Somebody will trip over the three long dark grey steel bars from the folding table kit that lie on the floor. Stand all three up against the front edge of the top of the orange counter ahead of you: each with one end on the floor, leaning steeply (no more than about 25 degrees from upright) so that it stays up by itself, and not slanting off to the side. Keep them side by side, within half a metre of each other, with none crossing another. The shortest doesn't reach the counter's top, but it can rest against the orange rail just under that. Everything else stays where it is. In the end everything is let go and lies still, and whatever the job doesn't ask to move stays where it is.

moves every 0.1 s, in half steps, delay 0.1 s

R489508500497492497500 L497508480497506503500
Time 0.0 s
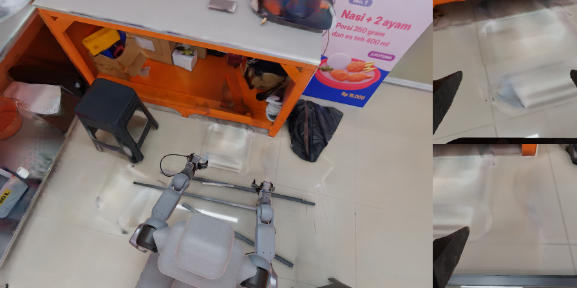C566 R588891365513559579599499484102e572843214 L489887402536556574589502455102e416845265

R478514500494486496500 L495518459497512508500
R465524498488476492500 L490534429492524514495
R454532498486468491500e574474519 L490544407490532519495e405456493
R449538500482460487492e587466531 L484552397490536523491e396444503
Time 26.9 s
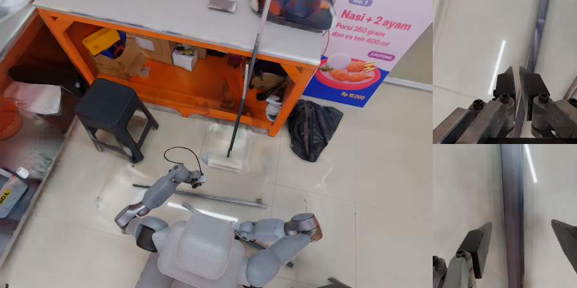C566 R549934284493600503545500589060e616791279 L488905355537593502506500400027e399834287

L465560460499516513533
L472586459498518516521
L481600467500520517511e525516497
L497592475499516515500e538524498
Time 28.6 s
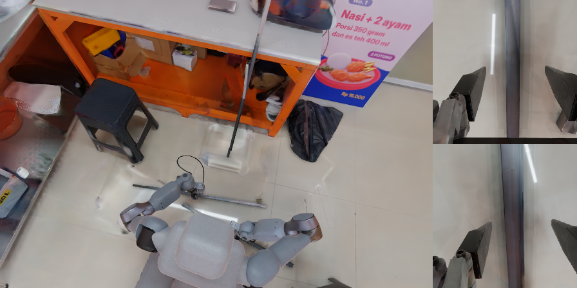C566 R549934284493600503545500589060e616791279 L485934347521598496485499401060e402834293

L495500498e468454562
L493502498e468446568
L490502497e470442572
L487504499e475438574
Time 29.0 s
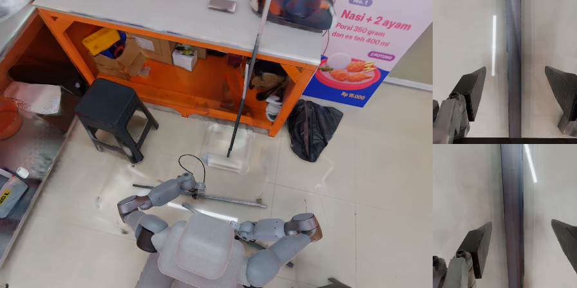C566 R549934284493600503545500589060e616791279 L486933347521598496484500401060e398828303

L482504498e479436574
L482504498e484434575
L480504499e490432575
L481504501e496430574
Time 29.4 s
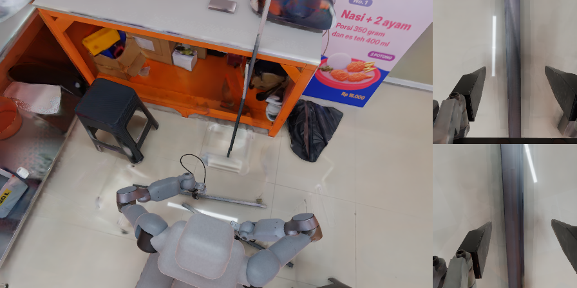C566 R549934284493600503545500589060e616791279 L487933346521598496484500401060e397819314

L479504502e501428575
L480504503e503440559
L480504503
L484502504
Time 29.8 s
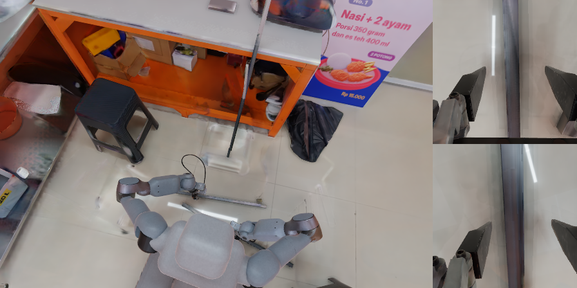C566 R549934284493600503545500589060e616791279 L485933346520598496483500401060e397812322

L488502502
L494500502
L496502500
L497502499
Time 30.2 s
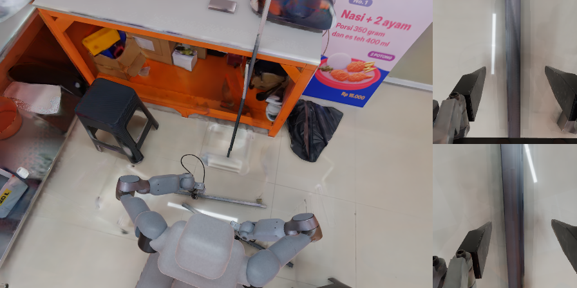C566 R549934284493600503545500589060e616791279 L484934346520598496485499401060e397810324

hold
hold
hold
hold
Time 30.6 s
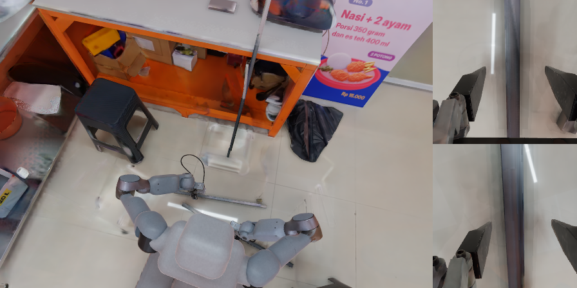C566 R549934284493600503545500589060e616791279 L484934346520598496485499401060e397809324

L499512496
L498526494500496500500
L500538489500498500494
L505540490500500500494
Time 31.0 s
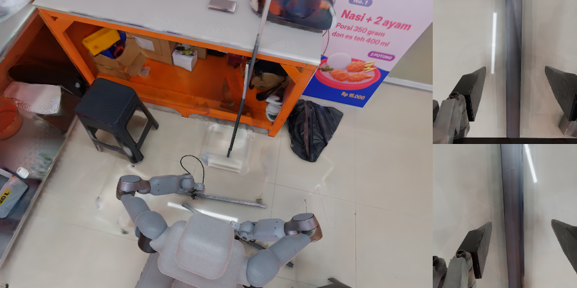C566 R549934284493600503545500589060e616791279 L484938346520598497486500401059e398811324

L505534496500500500490
L503530497498500501493
L502522499500500500489e516504509
L501516497500500500492e512500510
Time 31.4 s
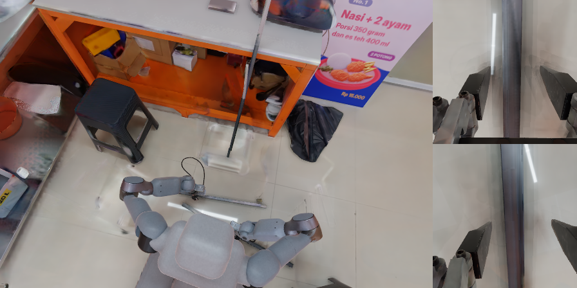C566 R549934284493600503545500589060e616791279 L485944345521598497487500401047e401814324

L499508498501500502460
L502504499500500500460
L504500499500500500468
L502500495498500501483
